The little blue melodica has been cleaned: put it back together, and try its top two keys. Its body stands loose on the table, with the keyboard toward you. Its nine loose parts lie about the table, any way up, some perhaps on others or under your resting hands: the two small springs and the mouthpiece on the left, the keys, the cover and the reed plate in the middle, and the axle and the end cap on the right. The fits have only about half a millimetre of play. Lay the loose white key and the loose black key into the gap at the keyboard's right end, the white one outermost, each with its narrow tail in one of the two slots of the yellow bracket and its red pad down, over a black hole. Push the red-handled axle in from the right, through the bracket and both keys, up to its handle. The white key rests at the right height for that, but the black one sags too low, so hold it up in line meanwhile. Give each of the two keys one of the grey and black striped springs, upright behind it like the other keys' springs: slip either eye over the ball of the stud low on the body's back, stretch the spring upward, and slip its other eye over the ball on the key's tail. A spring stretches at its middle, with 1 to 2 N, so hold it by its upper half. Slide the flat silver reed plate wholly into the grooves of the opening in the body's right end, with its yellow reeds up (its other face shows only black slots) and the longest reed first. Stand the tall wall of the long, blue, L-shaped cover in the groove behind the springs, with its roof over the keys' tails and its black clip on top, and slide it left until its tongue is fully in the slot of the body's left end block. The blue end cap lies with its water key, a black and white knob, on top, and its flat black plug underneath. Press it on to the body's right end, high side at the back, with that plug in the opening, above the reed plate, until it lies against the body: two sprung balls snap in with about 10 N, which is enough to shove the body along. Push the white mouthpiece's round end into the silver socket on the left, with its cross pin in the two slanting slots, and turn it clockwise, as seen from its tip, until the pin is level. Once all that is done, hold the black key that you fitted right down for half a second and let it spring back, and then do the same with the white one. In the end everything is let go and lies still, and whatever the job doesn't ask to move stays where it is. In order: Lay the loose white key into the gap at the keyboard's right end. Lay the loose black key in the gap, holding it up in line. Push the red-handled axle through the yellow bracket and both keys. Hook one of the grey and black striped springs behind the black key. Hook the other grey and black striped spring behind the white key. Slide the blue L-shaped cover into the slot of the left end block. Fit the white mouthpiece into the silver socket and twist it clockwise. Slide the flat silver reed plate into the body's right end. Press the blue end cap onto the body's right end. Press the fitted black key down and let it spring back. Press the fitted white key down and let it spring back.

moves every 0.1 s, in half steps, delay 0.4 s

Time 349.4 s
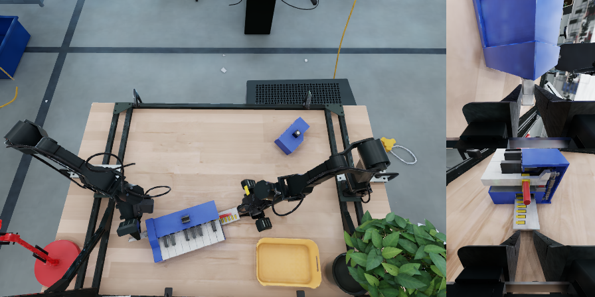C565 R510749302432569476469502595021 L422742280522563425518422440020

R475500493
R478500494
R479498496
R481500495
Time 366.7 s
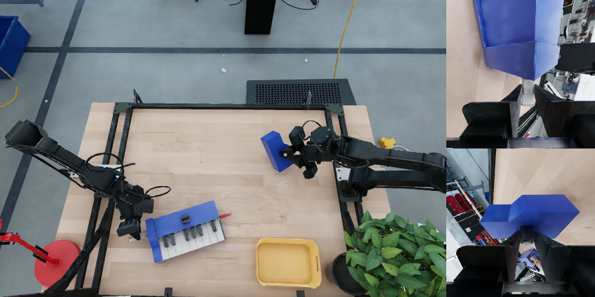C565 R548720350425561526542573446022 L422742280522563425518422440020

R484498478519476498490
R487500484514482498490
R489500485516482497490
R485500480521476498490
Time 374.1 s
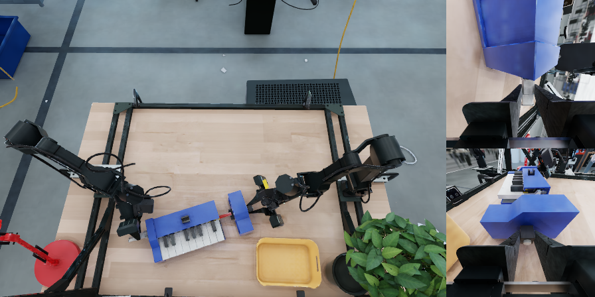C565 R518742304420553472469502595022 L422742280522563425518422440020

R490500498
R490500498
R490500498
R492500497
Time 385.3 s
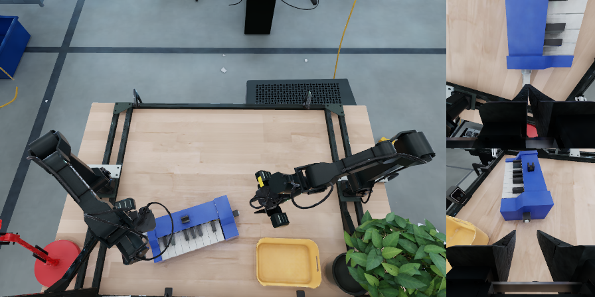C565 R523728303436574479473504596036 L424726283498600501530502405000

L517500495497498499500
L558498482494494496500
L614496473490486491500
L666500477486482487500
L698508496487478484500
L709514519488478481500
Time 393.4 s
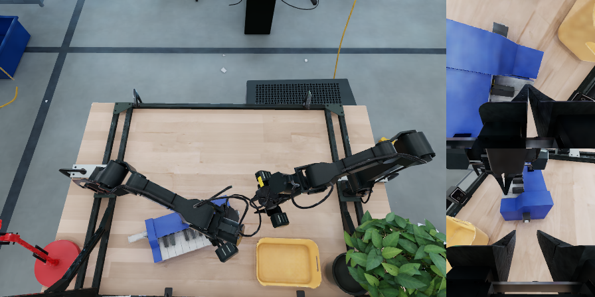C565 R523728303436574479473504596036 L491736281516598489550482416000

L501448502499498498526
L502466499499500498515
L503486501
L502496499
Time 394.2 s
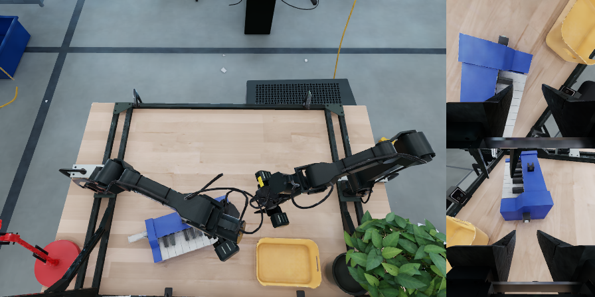C565 R523728303436574479473504596036 L491725281517598488551481416050

hold
hold
hold
hold
hold
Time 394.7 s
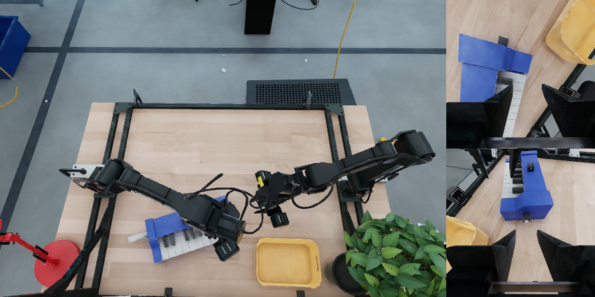C565 R523728303436574479473504596036 L492724281517598488551481416050

hold
hold
hold
hold
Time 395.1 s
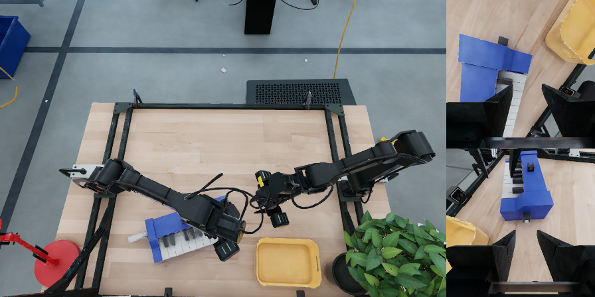C565 R523728303436574479473504596036 L492724281517598488550481416050

hold
hold
hold
hold
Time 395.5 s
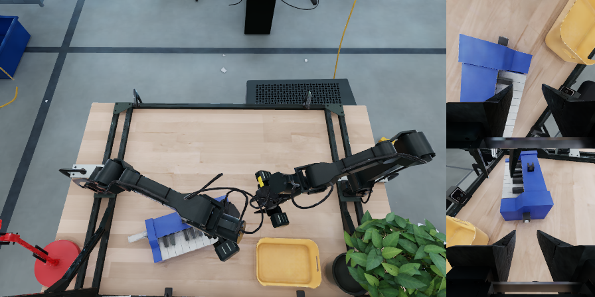C565 R523728303436574479473504596036 L492724281517598488550481416050

done
